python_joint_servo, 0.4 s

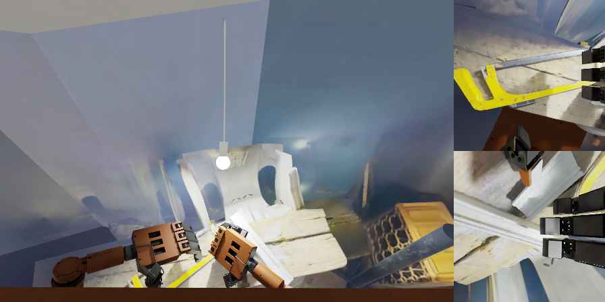R joints 108 -94 -157 -40 -145 21 129, 353 -47 30, 13 -55 -83, -99 -5 -12, 32, tips -132 -51 134, -151 -108 128, -103 -115 123, -82 -141 111. L joints -63 -85 -100 96 -80 -67 -78, 263 216 139, -35 39 -85, 88 -18 -44, 121, tips -132 38 143, -216 178 107, -192 209 104, -161 232 94. Torso joints 641. Base. Camera 84 -1 981, 66 0 -75, 0 -100 0
right.servo_j([1.890, -1.644, -2.748, -0.704, -2.528, 0.370, 2.254])
right.gripper.move(0.032)
right.move_thumb(-0.132, -0.051, 0.134)
right.move_index(-0.151, -0.108, 0.128)
right.move_middle(-0.103, -0.115, 0.123)
right.move_ring(-0.082, -0.141, 0.111)
left.servo_j([-1.096, -1.481, -1.739, 1.672, -1.401, -1.168, -1.353])
left.gripper.move(0.121)
left.move_thumb(-0.132, 0.038, 0.143)
left.move_index(-0.216, 0.178, 0.107)
left.move_middle(-0.192, 0.209, 0.104)
left.move_ring(-0.161, 0.232, 0.094)
torso.move(0.641)
base.move(0.000, 0.000, 0.000)

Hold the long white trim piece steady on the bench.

right.servo_j([1.888, -1.638, -2.737, -0.726, -2.529, 0.350, 2.252])
right.gripper.move(0.029)
right.move_thumb(-0.132, -0.050, 0.134)
right.move_index(-0.151, -0.108, 0.127)
right.move_middle(-0.102, -0.114, 0.123)
right.move_ring(-0.081, -0.140, 0.111)
left.move_thumb(-0.131, 0.038, 0.143)
left.move_index(-0.216, 0.177, 0.107)
left.move_ring(-0.160, 0.232, 0.094)
